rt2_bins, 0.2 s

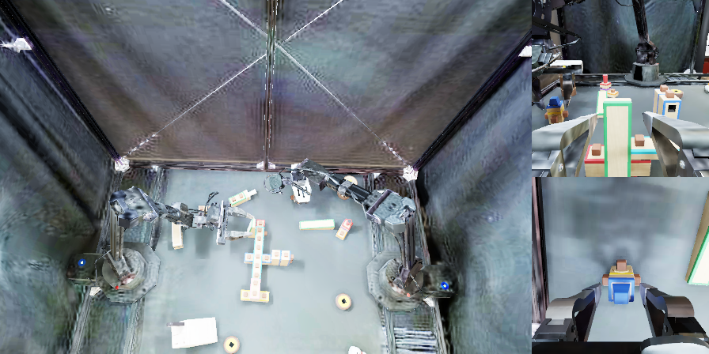R 308 -127 54, 1 2 -100, -99 -13 -1, 47. L 154 51 109, -5 -100 -1, -100 5 0, 50. Camera -220 6 1246, 44 0 -90, 3 -100 2

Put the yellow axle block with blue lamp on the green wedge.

0 128 128 128 128 128 128 55 128 128 128 128 128 128 40
